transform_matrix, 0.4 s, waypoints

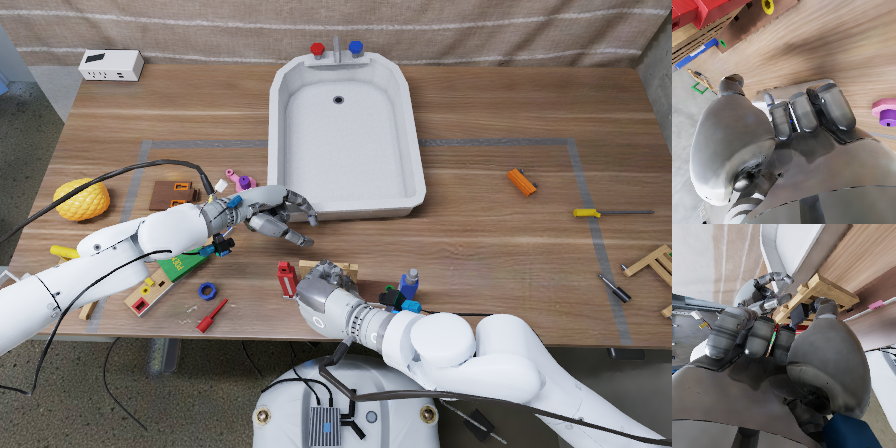R 419 26 138, 86 -6 -51, -9 -100 -3, 43, tips -52 -136 235, -50 -191 235, -20 -142 134, 1 -143 131, 21 -149 123. L 517 65 109, -35 -60 -72, 92 -10 -37, 41, tips -68 140 220, -68 192 221, -32 149 122, -11 151 120, 9 156 112. Camera 158 9 845, 46 1 -89, -1 -100 -1
right matrix: 0.509 -0.091 0.856 0.419 -0.076 -0.995 -0.060 0.026 0.857 -0.035 -0.514 0.138; gripper: 0.043; thumb: -0.052 -0.136 0.235; index: -0.050 -0.191 0.235; middle: -0.020 -0.142 0.134; ring: 0.001 -0.143 0.131; little: 0.021 -0.149 0.123
left matrix: -0.149 0.923 -0.354 0.517 0.794 -0.102 -0.599 0.065 -0.590 -0.370 -0.718 0.109; gripper: 0.041; thumb: -0.068 0.140 0.220; index: -0.068 0.192 0.221; middle: -0.032 0.149 0.122; ring: -0.011 0.151 0.120; little: 0.009 0.156 0.112

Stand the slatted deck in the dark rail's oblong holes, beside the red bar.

right matrix: 0.503 -0.083 0.860 0.416 -0.066 -0.996 -0.057 0.031 0.862 -0.028 -0.507 0.124; gripper: 0.000; thumb: -0.053 -0.135 0.235; index: -0.050 -0.190 0.235
left matrix: -0.148 0.923 -0.354 0.517 0.794 -0.103 -0.600 0.065 -0.590 -0.370 -0.718 0.109; gripper: 0.044
